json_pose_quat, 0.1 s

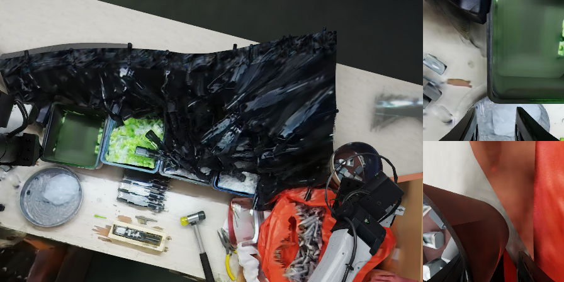R 519 -571 97, 41 -38 -83, -90 2 -44, 41. L 450 202 114, 19 -8 -98, 13 -99 11, 31. Camera 348 -131 890, 27 -8 -96, 19 -97 13
{"right": {"position": [0.519, -0.571, 0.097], "rotation": [0.026, -0.640, 0.712, -0.288], "gripper": 0.041}, "left": {"position": [0.450, 0.202, 0.114], "rotation": [0.047, 0.992, 0.068, 0.093], "gripper": 0.031}}

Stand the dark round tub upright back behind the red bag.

{"right": {"position": [0.509, -0.548, 0.165], "rotation": [0.028, -0.637, 0.707, -0.306], "gripper": 0.042}, "left": {"position": [0.442, 0.206, 0.160], "rotation": [0.049, 0.990, 0.067, 0.116], "gripper": 0.032}}
